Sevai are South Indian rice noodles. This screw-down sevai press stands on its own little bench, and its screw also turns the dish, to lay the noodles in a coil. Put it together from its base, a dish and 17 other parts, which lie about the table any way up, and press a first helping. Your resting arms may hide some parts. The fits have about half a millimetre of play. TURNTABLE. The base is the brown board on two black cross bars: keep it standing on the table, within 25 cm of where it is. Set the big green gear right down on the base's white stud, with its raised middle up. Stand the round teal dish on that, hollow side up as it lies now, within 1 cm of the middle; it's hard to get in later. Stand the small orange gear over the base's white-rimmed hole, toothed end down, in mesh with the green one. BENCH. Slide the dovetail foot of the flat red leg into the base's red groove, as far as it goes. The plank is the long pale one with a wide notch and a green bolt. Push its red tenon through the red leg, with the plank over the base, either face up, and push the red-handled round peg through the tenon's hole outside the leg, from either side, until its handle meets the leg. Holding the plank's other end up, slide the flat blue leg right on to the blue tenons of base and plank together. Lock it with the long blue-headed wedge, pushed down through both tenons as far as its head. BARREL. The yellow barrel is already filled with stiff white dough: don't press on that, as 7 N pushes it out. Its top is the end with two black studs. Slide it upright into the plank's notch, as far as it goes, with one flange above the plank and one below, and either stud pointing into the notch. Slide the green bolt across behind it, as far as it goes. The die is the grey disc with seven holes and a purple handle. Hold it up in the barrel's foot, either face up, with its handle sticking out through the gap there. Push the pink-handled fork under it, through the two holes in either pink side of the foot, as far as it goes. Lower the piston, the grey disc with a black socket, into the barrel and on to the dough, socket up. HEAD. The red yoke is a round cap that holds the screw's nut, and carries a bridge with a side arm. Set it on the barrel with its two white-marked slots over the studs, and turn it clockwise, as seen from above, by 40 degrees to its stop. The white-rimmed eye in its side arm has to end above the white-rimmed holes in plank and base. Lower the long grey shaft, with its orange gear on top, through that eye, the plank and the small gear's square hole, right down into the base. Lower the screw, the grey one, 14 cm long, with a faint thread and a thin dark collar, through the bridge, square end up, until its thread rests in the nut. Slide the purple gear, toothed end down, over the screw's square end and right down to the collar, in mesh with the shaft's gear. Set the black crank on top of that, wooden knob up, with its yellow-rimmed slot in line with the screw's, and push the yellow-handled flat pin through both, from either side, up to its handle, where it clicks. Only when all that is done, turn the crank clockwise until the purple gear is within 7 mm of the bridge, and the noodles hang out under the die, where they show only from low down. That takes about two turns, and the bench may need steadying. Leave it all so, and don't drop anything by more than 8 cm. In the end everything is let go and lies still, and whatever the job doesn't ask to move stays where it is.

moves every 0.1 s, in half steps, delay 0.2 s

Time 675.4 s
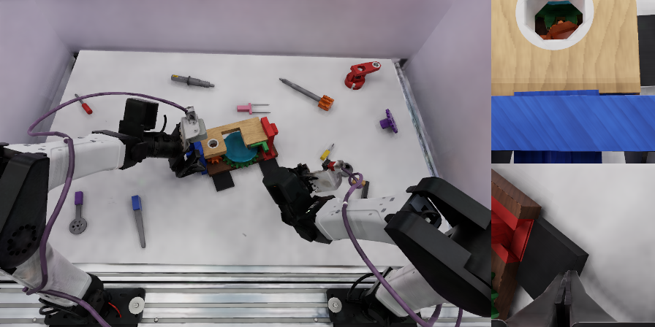C563 R529672335511552585555568451000 L478665340580556524528500404060

R500494492 L507500488501508498490
R501496494 L508500490501506498490
R500498498 L508500490500506498490
R500500500 L508500490500506498490
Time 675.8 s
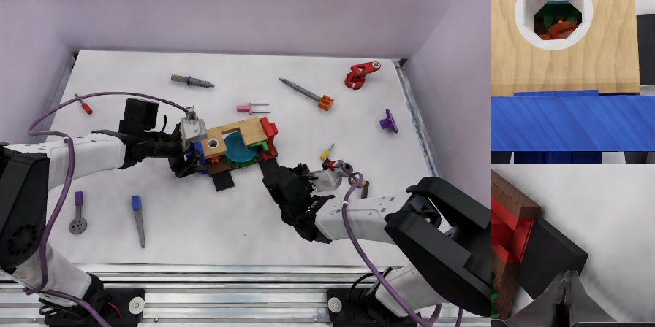C563 R529672335511552584555568451000 L478665340580556523528500404060

L508500490500506498490
L506500490
L506500490
L508500490
L508500490
L506500490
L506500490
L508500490
L506500490
L506500490
L508500490
L506500490
L506500490
L508500490
R497498505 L508500490
R495496512502498501500 L506500490
R494494516 L506500490
R491492521505498503500 L508500490
R488490526505498505500 L508500490
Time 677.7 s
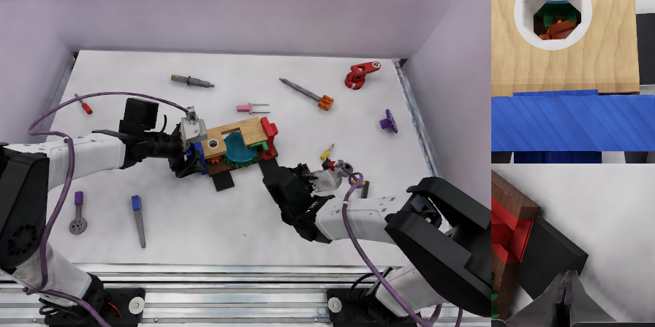C563 R529672335511552584555568451000 L478665340580556523528501404060

R487488532506498507500 L508500490
R484486537506496509500 L506500490
R481484540508498508500 L506500490
R479482542509498510500 L508500490
